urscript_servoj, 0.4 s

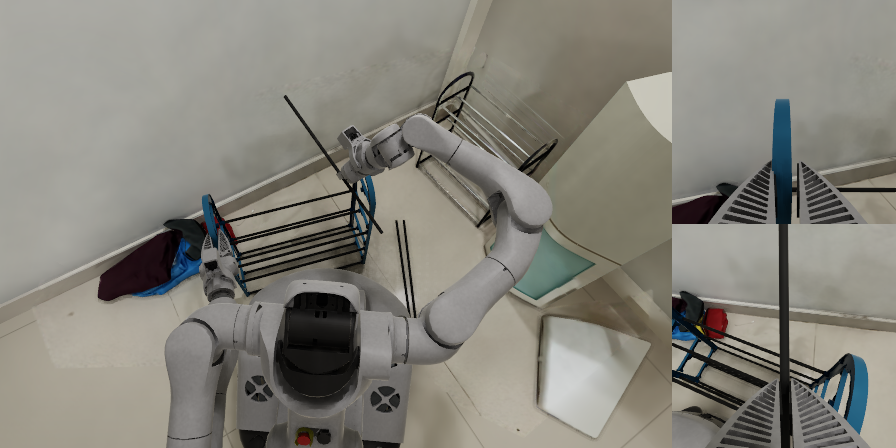R joints 49 -46 -84 -109 142 -63 -49, 524 -8 635, 35 33 -88, 69 -73 0, 8. L joints 125 -3 -4 -163 -9 17 18, 331 360 539, 88 34 -34, 37 -93 0, 22. Camera -154 -24 1618, 46 2 -89, 8 -100 2
servoj([0.8470, -0.8062, -1.4614, -1.8952, 2.4753, -1.1035, -0.8605]) # right
rq_move(238) # right
servoj([2.1793, -0.0578, -0.0741, -2.8409, -0.1557, 0.2897, 0.3090]) # left
rq_move(209) # left

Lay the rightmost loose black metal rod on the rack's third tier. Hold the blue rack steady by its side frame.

servoj([0.8106, -0.5220, -1.5948, -1.7295, 2.4283, -1.0189, -0.8483]) # right
rq_move(255) # right
rq_move(255) # left
